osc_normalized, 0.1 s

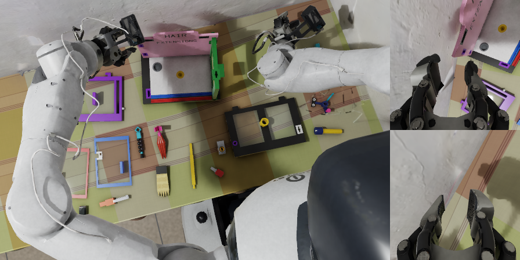R 569 -213 83, 73 -46 -50, -68 -49 -54, 36. L 565 276 233, 37 -53 -76, -93 -17 -34, 36. Camera 209 171 1185, 8 -1 -100, -25 -97 -1

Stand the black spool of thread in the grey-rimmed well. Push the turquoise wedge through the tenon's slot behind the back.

[-0.011, 0.000, 0.007, 0.013, 0.108, 0.083, 0.39, -0.042, 0.064, -0.021, 0.108, 0.010, -0.106, 0.40]
